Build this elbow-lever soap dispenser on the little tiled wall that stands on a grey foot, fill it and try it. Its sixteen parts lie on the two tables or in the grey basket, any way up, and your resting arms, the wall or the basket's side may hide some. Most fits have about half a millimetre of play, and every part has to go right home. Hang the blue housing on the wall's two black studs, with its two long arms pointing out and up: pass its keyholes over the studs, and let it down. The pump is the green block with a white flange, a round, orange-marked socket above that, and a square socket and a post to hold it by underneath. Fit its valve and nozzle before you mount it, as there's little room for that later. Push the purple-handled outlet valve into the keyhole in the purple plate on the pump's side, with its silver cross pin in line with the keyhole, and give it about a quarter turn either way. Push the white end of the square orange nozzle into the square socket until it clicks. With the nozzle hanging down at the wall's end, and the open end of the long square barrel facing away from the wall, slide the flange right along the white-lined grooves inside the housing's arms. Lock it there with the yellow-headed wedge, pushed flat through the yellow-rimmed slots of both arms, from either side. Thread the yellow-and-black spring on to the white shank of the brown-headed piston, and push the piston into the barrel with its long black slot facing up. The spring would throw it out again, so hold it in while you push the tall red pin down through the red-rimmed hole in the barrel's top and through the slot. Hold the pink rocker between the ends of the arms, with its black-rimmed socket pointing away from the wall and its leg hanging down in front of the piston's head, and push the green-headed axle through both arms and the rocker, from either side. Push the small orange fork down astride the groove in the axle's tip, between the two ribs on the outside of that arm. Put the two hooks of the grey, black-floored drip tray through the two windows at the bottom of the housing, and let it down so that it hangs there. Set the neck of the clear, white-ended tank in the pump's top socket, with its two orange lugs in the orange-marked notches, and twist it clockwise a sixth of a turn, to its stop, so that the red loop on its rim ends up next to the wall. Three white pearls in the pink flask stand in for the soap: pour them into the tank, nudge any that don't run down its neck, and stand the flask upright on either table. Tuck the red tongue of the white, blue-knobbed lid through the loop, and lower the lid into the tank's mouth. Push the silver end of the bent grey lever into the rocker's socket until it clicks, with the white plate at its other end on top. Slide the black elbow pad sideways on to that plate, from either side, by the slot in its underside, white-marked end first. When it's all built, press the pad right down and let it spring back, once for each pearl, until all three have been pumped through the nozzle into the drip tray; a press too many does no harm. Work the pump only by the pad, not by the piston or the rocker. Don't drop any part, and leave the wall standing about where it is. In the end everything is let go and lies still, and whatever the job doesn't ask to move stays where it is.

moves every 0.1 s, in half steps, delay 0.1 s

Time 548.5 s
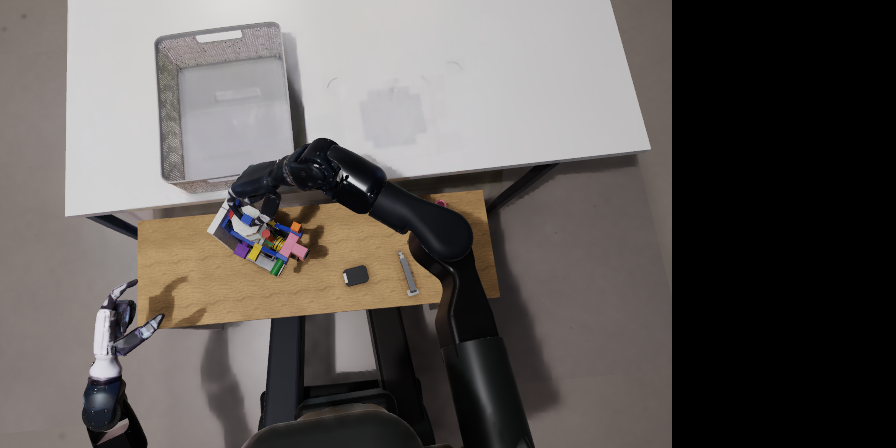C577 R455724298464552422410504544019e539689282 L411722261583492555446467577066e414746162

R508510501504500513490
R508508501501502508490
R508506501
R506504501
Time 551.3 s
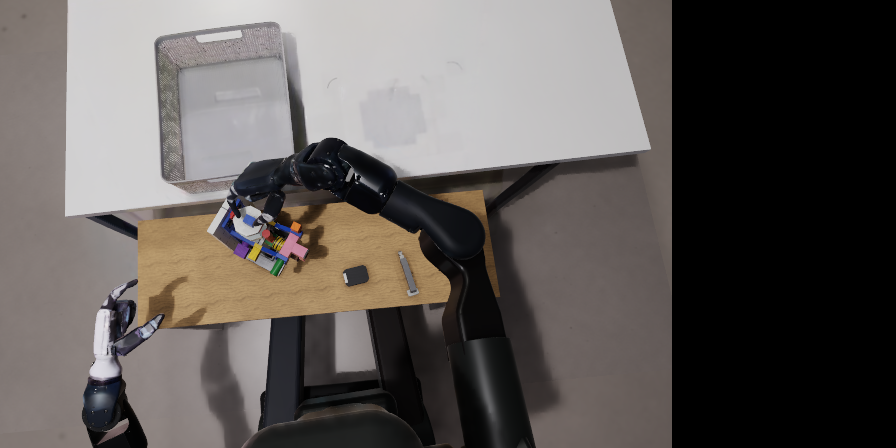C577 R455716298461551423410498544029e543688283 L411722261583492555446467577066e414746162

R500494502
hold
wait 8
R513480510504502499500
R523458521510502497500
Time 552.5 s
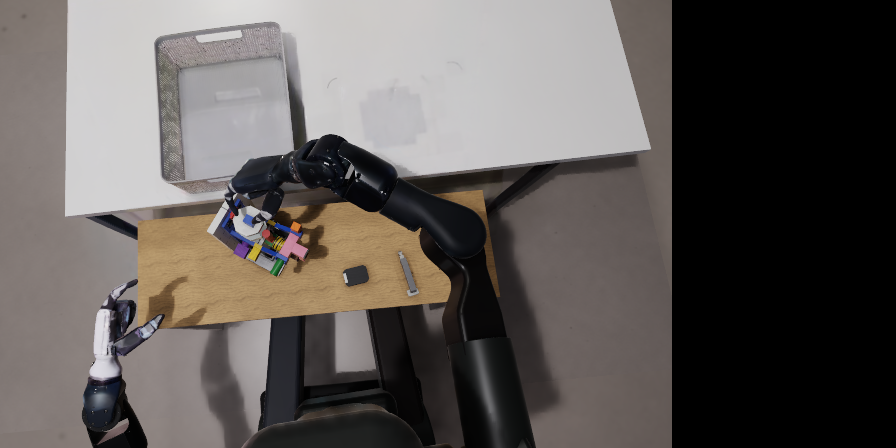C577 R456715299462552424410499544029e544685284 L411722261583492555446467577066e414746162

R540480519525500495500
R547508512536498491500
R555538511534500488500
R556548518527502492500
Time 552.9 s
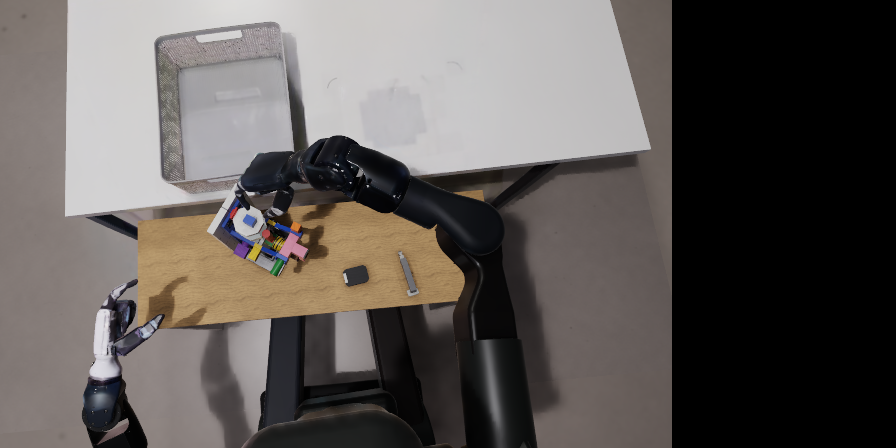C577 R463715301466569435409495542029e551683284 L411722261583492555446467577066e414746162

R556552520523504493500
R556554520521504493500
R558556518521502491500
R558556518521502491500
